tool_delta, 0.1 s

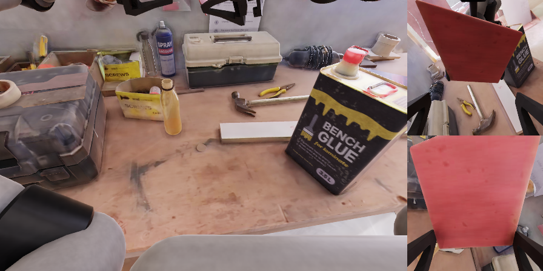R 13 76 446, -93 25 27, 13 -48 87, 78. L -58 58 451, 98 17 -7, -15 49 -86, 89. Base. Camera 439, 0 71 70, 100 0 0

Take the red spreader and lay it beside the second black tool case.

R502500507499503500459 L500500500500500500501 B500500500
